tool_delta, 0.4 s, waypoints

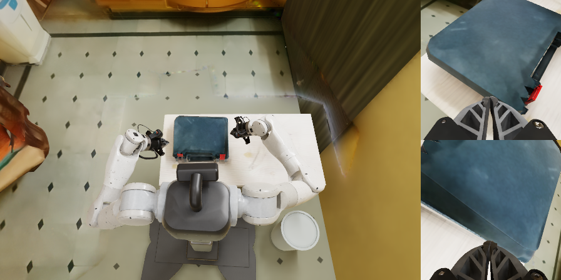R 129 1198 654, -52 81 25, -43 -51 75, 0. L -213 1173 579, 52 78 36, 56 2 -83, 0. Camera 1311, 1 89 45, 100 -1 0

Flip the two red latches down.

R580461502496498486500 L504544550491495509500
